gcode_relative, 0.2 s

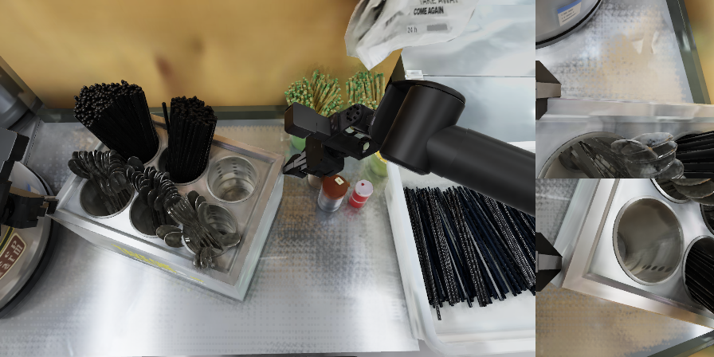R 493 8 194, 1 59 -81, 100 -3 -1, 0. L 421 481 205, 41 -10 -91, -30 -95 -3, 0. Camera 155 62 864, 43 -1 -90, -1 -100 0

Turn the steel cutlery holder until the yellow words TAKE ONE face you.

T1 G91 G1 X9.9 Y4.6 Z2.0 A0.7 B0.2 C1.3 S0.0
T2 G91 G1 X-8.1 Y2.0 Z0.4 A0.0 B0.0 C1.1 S0.0
